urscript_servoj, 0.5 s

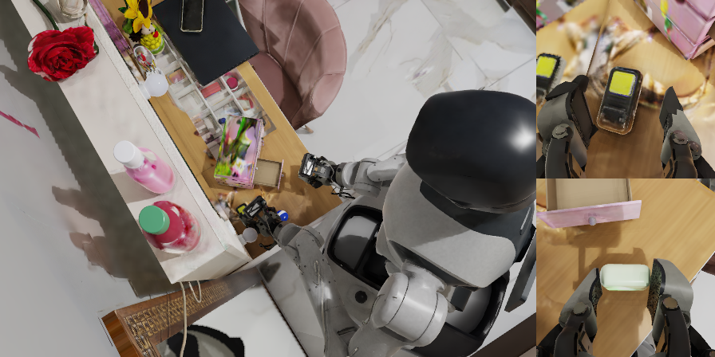R joints -97 -79 49 -108 -93 31 38, 349 -24 64, 77 16 -62, 21 -98 1, 44. L joints 82 -58 -47 -98 70 28 -23, 436 175 48, 82 -10 -57, -24 -95 -18, 60. Camera 285 322 1508, 10 -18 -98, -88 -48 0
servoj([-1.6895, -1.3821, 0.8527, -1.8790, -1.6272, 0.5386, 0.6613]) # right
rq_move(162) # right
servoj([1.4231, -1.0117, -0.8236, -1.7162, 1.2147, 0.4851, -0.4057]) # left
rq_move(127) # left

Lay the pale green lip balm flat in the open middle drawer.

servoj([-1.0801, -1.5685, 0.8749, -1.6261, -1.4628, 0.3082, 1.5068]) # right
rq_move(255) # right
